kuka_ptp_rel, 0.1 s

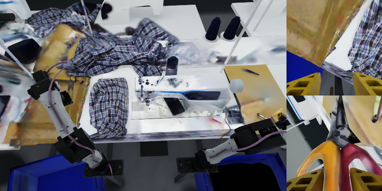R joints -84 107 68 -6 -59 70, 192 -669 156, 89 -26 -36, -23 44 -87, 31. L joints 34 85 95 -80 1 3, 258 421 260, 28 17 -95, 51 -86 0, 40. Camera -174 21 976, 55 0 -84, -3 -100 -2

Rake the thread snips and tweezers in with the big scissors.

R: PTP_REL {A1 1.84, A2 0.70, A3 0.40, A4 2.62, A5 1.05, A6 2.62}
R: GRIP(0.0)
L: GRIP(39.1)
